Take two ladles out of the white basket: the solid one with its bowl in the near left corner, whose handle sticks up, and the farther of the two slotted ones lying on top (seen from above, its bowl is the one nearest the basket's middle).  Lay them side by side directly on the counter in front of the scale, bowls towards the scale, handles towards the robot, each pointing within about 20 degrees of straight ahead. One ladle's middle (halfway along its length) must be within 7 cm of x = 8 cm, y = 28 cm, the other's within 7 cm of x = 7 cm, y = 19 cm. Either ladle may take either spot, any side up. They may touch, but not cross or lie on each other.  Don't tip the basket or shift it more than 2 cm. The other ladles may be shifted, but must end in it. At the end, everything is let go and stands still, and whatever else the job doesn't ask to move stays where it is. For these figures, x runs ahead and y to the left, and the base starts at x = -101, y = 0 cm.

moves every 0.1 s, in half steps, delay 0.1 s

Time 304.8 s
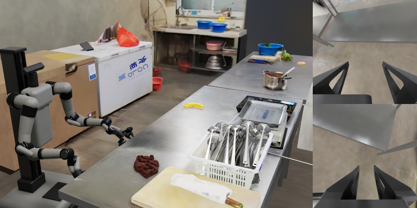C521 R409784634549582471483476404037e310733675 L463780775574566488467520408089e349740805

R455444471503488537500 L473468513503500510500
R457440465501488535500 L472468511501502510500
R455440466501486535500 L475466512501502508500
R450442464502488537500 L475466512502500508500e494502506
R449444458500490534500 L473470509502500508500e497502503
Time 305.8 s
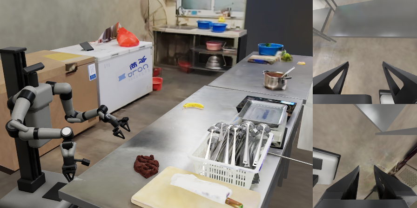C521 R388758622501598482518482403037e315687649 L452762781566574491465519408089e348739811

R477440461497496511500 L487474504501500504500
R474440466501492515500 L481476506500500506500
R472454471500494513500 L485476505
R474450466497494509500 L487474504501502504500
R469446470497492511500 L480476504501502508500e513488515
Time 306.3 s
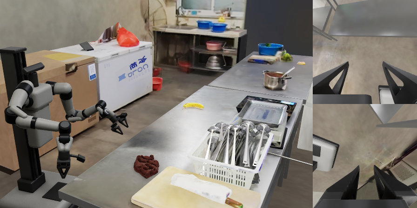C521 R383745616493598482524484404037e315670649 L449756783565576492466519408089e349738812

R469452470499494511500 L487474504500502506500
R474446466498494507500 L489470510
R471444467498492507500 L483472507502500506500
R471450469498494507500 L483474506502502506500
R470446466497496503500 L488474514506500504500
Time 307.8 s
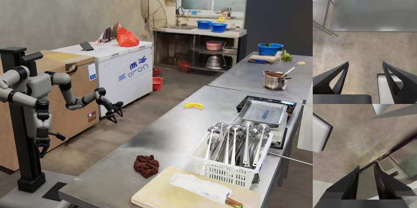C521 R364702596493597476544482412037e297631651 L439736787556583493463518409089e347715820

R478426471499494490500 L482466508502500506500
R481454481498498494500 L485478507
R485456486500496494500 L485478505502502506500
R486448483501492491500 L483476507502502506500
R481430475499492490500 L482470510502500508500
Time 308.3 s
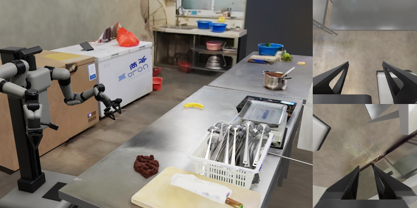C521 R361689591501597476547478415037e290619653 L436730789553584494462517409089e345707821

R482448476498498492500 L487478504
R483450480499498492500 L485476505
R484444478499494490500 L482476508502500506500
R477430469498494488500 L480470509502502508500
R478446471498500492500 L487474506
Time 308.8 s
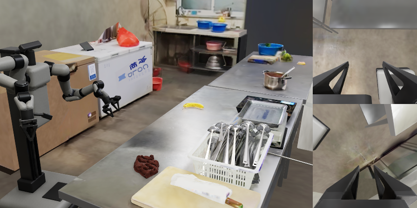C521 R358675587512596475550473418037e285608654 L433725790551586495462517409089e343699822

R479448475498498494500 L487476506
R484448476499494492500 L481478506502500506500
R481438473501494489500 L479476507502500508500
R476448472498500492500 L485476505
R481458481498500494500 L489478506
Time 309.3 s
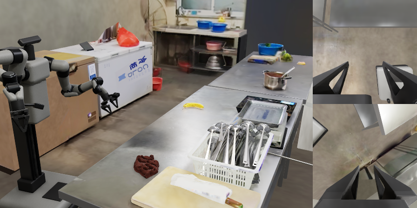C521 R354664581518595475552469420037e281599656 L431720791549587495462516409089e341692823

R489466487500498494500 L487486506
R491468484500498494500 L487486506502500506500
R486472483 L489488504
R487478487501500497500 L490488503
R492482490501498496500 L490496503
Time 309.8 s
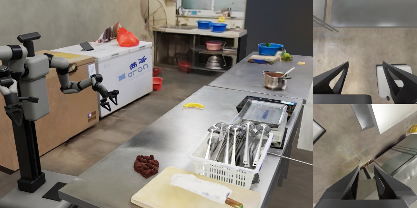C521 R352656578523594474552466422037e280593656 L430716792548587495461516409089e340686824

R491486490 L490498503
R489488493 L492494502
R491488490499500498500 L490496503501500504500
R494486489 L490496503
R493490492 L492496502
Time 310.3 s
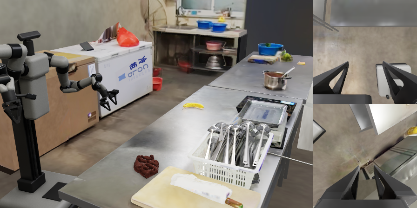C521 R351652577526593475553465423037e279590657 L429714792547588496461516409089e339685824

R494498494 L494500502
R495502497 L494502502
R495504497 L494502502
R495504497 L496502501
R496504499
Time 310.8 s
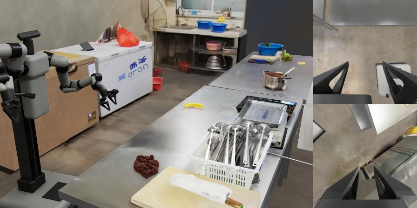C521 R351651577526593474552464423037e279590657 L428715792547588496461516409089e339684824

R496504499
R497504499
R497504499
R497504499
R497504499
R497504499
R497504499
R497504499
R497504499
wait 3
B504498505
B509496510
B513493513
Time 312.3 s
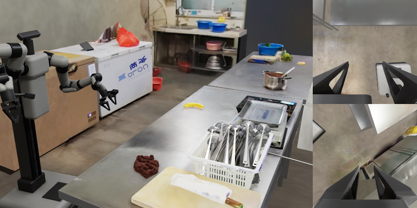C521 R351651576526593475552464422037e280590656 L428715793547588496461516409089e339684824

B517491515
B518491515
B519490515
B519491515
B519490515
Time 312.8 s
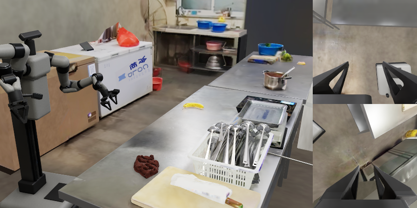C521 R361651575527593476555464425037e287590652 L430715794547588498465516408089e340684822

B519490515
B519490515
B518490515
B518491515
B518491515
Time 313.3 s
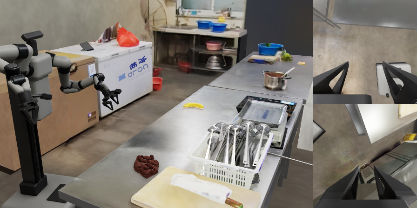C521 R374651573528593477558464427037e296590647 L433715795547588500469516406089e342684819

B519491515
B519490515
B519490515
B519490515
B519490515
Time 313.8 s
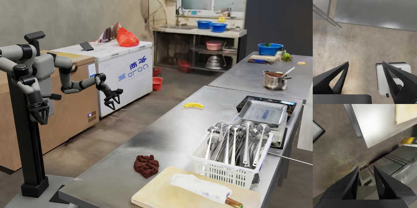C521 R385651571529593478561464429037e304590643 L435715795547588502472516405089e343684816

B519490515
B519490515
B519490515
B519490515
B518490515
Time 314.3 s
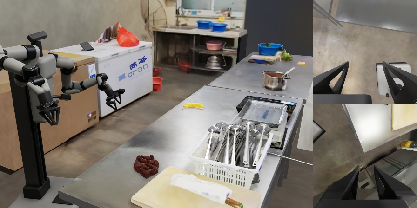C521 R398651570530593479564464432037e314590638 L438715796547588504477516404089e346684813

B518490515
B518490515
B519490515
B519490515
B519490515
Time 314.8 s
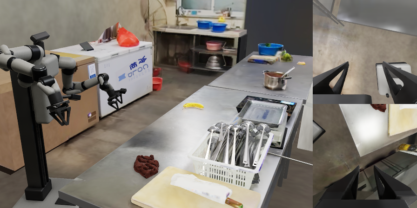C521 R409651570530593480567464435037e323590634 L441715797546588506481516403089e348684810

B519490515
B519490515
B518490515
B518490515
B518490515
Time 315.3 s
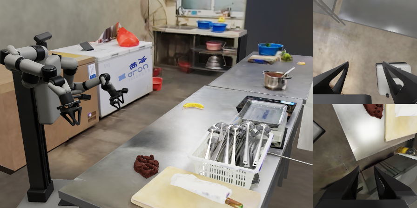C521 R421651570531593482569464437037e332590630 L444715798546588507484516403089e350684808

B519490515
B519490514
B519490514
B519490515
B518490515
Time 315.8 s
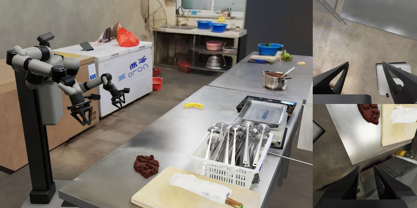C521 R432651570532593483571464440037e341590628 L446715799546588509488516402089e352684805

B518490515
B518490515
B518490515
B519490515
B519490515
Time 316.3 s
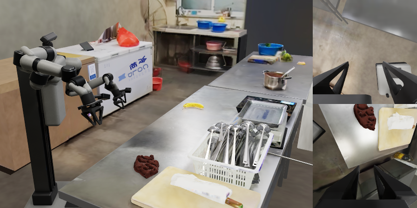C521 R444651571533593484574464443037e351590625 L449715801545588511492516402089e355684803

B519490515
B519490515
B518489515
B518489515
B518489515
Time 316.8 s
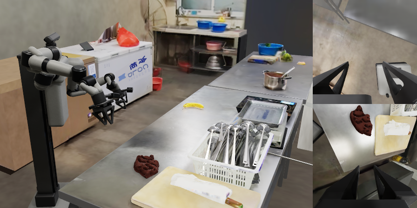C521 R455651572533593485576464446037e360590623 L451715802545588513496516401089e357684801

B518490515
B519490515
B519490515
B519490515
B518489515
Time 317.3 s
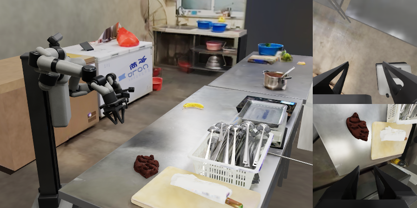C521 R467651574534593487578464449037e369590620 L454715804544588515500516401089e359684798

B518489515
B518489515
B518490515
B518490515
B518490514
